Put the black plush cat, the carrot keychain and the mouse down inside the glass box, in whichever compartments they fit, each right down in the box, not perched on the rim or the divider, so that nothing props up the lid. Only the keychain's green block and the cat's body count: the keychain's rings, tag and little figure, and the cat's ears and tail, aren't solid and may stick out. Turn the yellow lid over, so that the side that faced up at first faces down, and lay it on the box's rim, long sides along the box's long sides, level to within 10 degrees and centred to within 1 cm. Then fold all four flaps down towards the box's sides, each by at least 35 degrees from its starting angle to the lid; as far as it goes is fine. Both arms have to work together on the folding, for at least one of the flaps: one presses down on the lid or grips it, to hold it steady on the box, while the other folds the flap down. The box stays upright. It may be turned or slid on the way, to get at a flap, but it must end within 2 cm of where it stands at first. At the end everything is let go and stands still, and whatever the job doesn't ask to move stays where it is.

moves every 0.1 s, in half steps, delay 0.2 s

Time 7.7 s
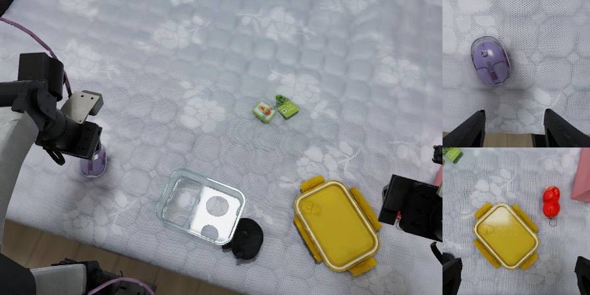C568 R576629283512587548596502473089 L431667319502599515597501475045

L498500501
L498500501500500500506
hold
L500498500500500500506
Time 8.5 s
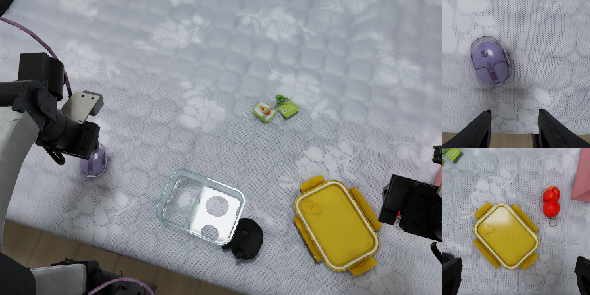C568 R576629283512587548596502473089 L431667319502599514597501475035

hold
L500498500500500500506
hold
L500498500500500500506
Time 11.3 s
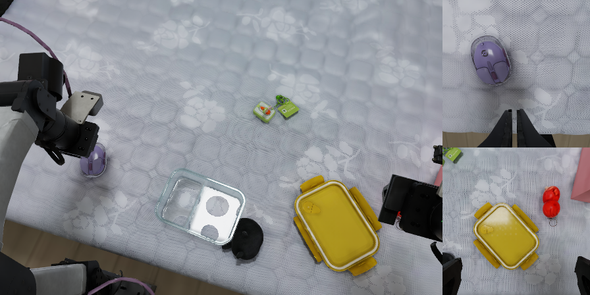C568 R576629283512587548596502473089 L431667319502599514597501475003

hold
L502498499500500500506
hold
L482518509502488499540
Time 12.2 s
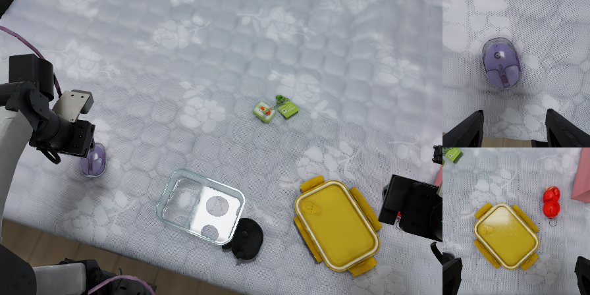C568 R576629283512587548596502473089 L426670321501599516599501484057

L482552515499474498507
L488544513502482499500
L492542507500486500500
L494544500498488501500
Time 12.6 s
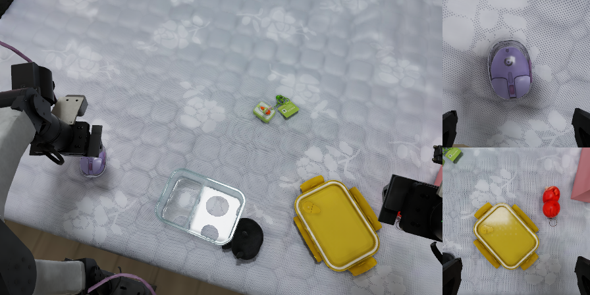C568 R576629283512587548596502473089 L422678324500599516600500497089

L494542500496490501500
L496540500496492501500
L495538498496492501500
L495536498496494501500
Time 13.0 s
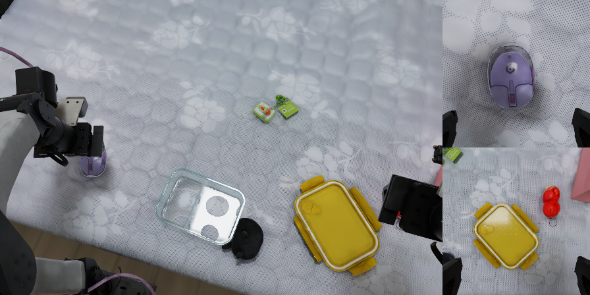C568 R576629283512587548596502473089 L422682325500598517600500501089

L494536496496494501500
L496532495496494501500
L495528493494494502500
L495522493494496500500
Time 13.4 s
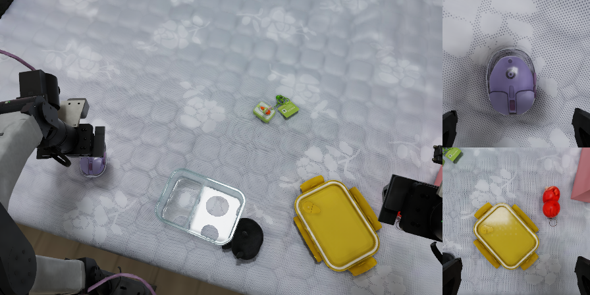C568 R576629283512587548596502473089 L422684325500598518600500502089

L495520493494496500500
L496520491494496502500
L495518493494496502500
L495518493494496502500
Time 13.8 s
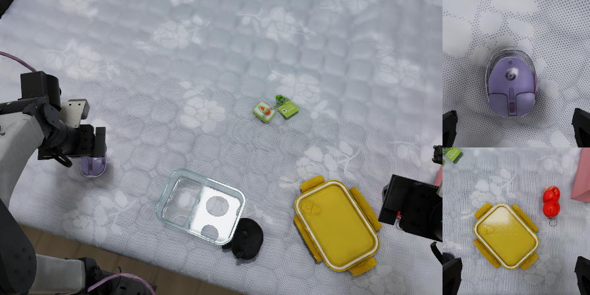C568 R576629283512587548596502473089 L422685325500598518600499503089

L496518491494496502500
L496518491494496502500
L496518491494498502500
L496518491
L496518491
L496518491494498502500
L496518491494498502500
L497516493
L497514493
L497514493
L497514493
L497514493
L497514493
L498512494
L499508496
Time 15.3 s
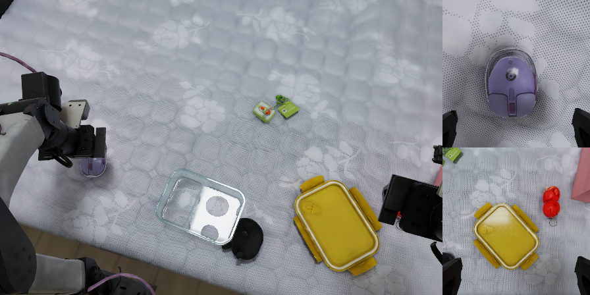C568 R576629283512587548596502473089 L422686325500598517600500503089

hold
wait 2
L497520499499502498500
L496536500499504498500
L494548502
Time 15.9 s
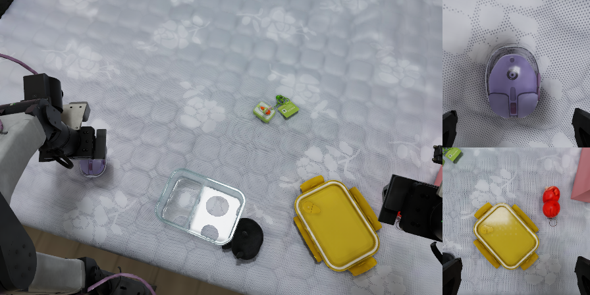C568 R576629283512587548596502473089 L422687325499599516600500504089

L495546508502506499500
L497540514504506500500
L498536518507506502500
L497536516506504500500
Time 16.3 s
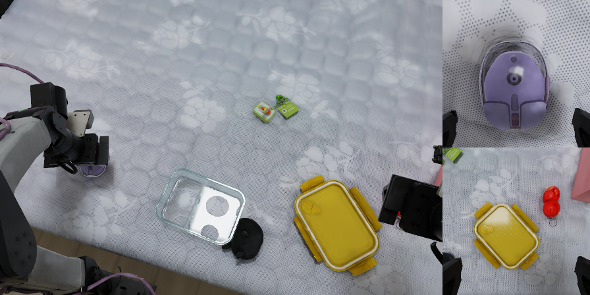C568 R576629283512587548596502473089 L421694323500599513600500504089

L497536516506504500500
L497524514504504500500
L498510511
L498500511504504500495
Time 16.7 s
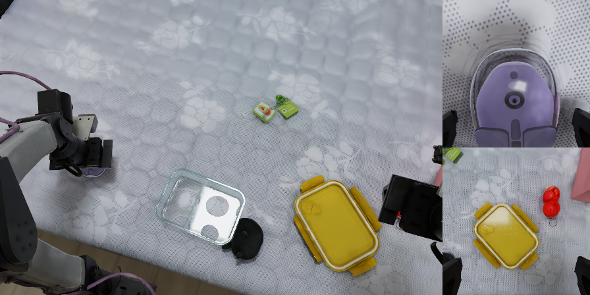C568 R576629283512587548596502473089 L421702324500599514600500503089

L498498507504504500495
L500498504502504499492
L501498502502502499492
L501498502502502499492
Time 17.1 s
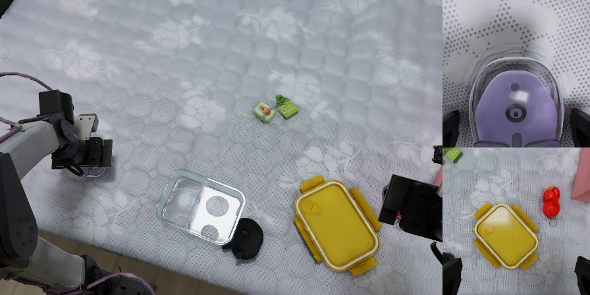C568 R576629283512587548596502473089 L421703325499599515600500503083

L501498502502502499492
L501498502500502500492
L501498502500502500492
L501496502500502500492
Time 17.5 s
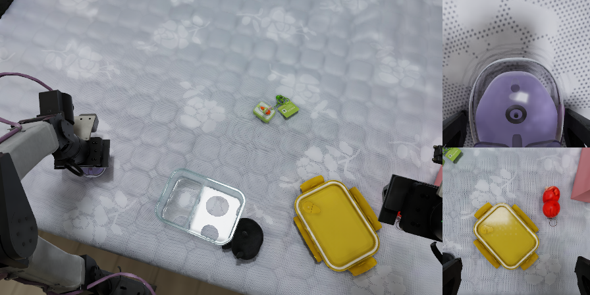C568 R576629283512587548596502473089 L421703325499599516600500503071

L501498502500504500492
L501498502499504498492
L501496502501502497492
L501496502502502499495
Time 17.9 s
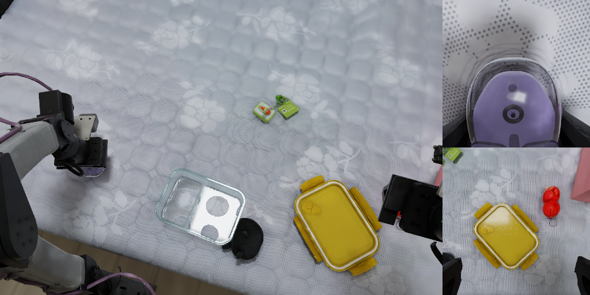C568 R576629283512587548596502473089 L421703325499599516600500503062

L501496502500502500495
L501448502500502500506
L501400502
L501354504502508499500
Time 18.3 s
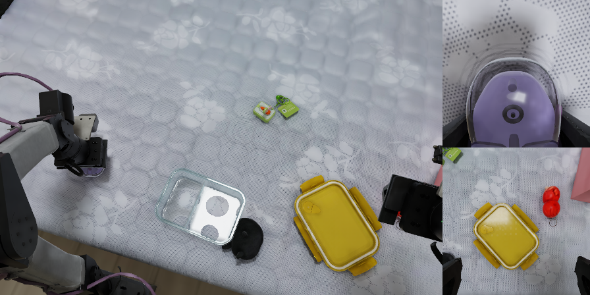C568 R576629283512587548596502473089 L421703325499599515600500503061

L505326507506512500500
L526336484502528499500
L550360458495542498500
L572394441490554497500
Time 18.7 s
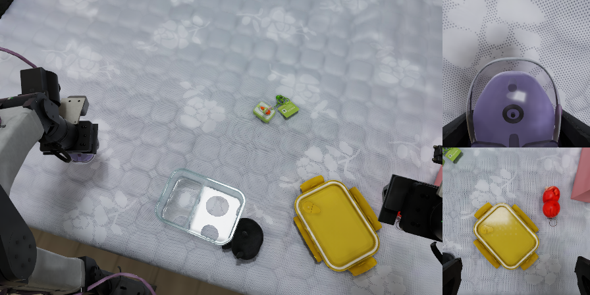C568 R576629283512587548596502473089 L420687328499598518600501501061

L587410437492560497500
L589426441494562496500
L588434445496560495500
L561450462500544496500
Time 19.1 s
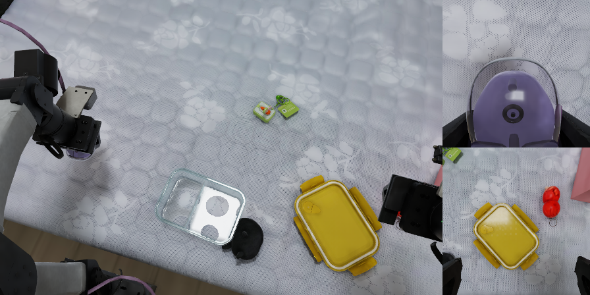C568 R576629283512587548596502473089 L429668323502599516597502477061

L559454465502544495500
L563456463502546495500
L577454460504554494500
L585454459506558493500
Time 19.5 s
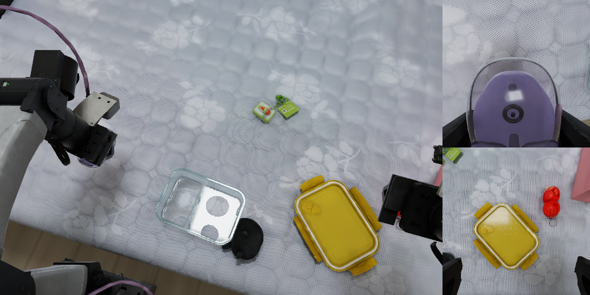C568 R576629283512587548596502473089 L439664317505599512589500455061

L581458459506558493500
L579460460506558493500
L577464460504558494500
L577468460503558492500
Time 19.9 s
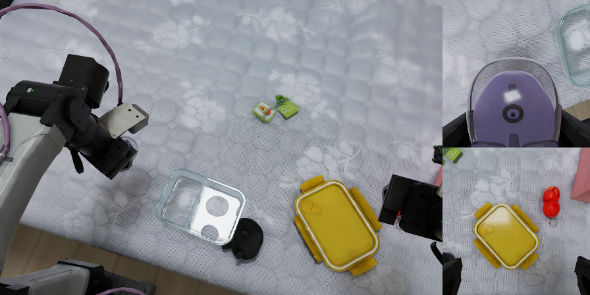C568 R576629283512587548596502473089 L449661312508599509576500435061

L578472458503558492500
L578474458503558492500
L578478458503558492500
L578482458503556490500
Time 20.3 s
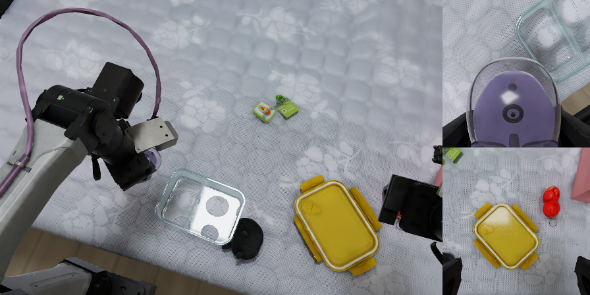C568 R576629283512587548596502473089 L462660305511599506550500414061

L579488460503556490500
L581494461501556491500
L583506460499558492500
L587512463499558492500
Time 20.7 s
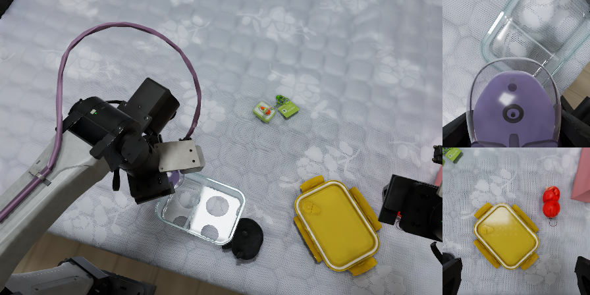C568 R576629283512587548596502473089 L473660298512599503523500403061

L564506476501540491500
L561514475500538489500
L562522472500540489500
L558524472499538492500
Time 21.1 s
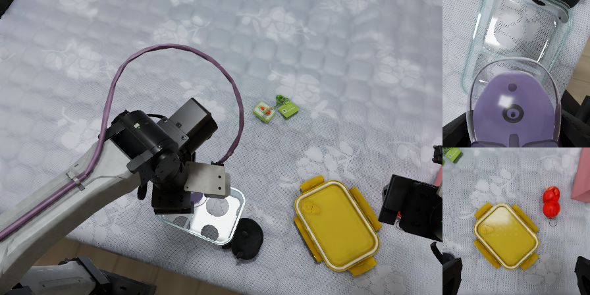C568 R576629283512587548596502473089 L484664293512599499498499400061

L553542471497538493500
L545546479497534493500
L542550480497534493500
L540540483499530492500
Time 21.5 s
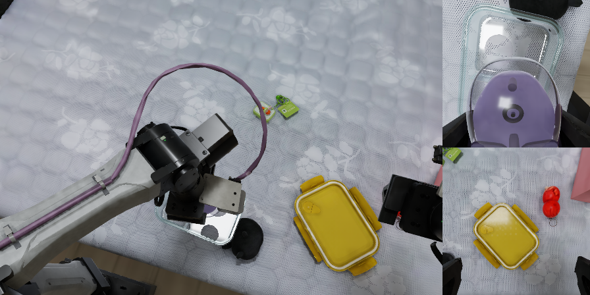C568 R576629283512587548596502473089 L490668290513599497483499401061

L532532488498524490500
L524524491498518490500
L517522494496516491500
L516518492497514493500
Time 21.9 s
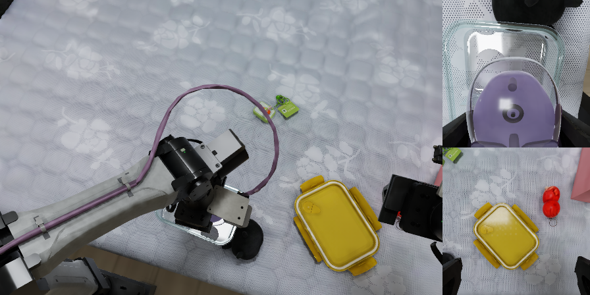C568 R576629283512587548596502473089 L494677288512599495470499405061

L514516491497512493500
L514514491497510493500
L512514491495510493500
L514512491496510495500
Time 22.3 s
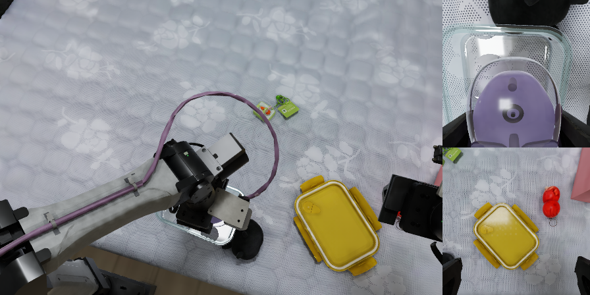C568 R576629283512587548596502473089 L494681288512599495466500406061

L511508489496510495500
L511504489496508495500
L508498488496508495500
L508496488496506495500
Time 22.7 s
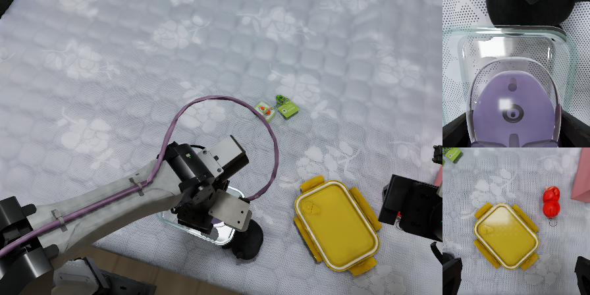C568 R576629283512587548596502473089 L495684289513599495464500407061

L508496486494506496500
L508496486494506496500
L508496486494506496500
L508496486494506496500
L508496486494506496500
L507498489494506496500
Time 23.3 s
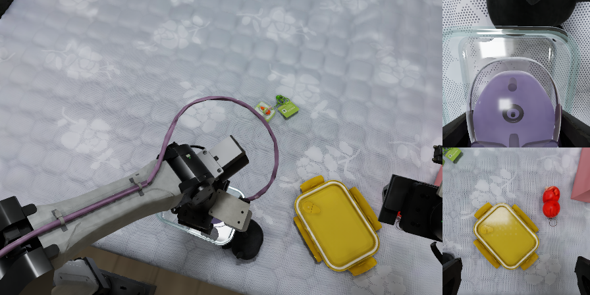C568 R576629283512587548596502473089 L495684289513599495464500407061

L505498492
L502498495
hold
hold
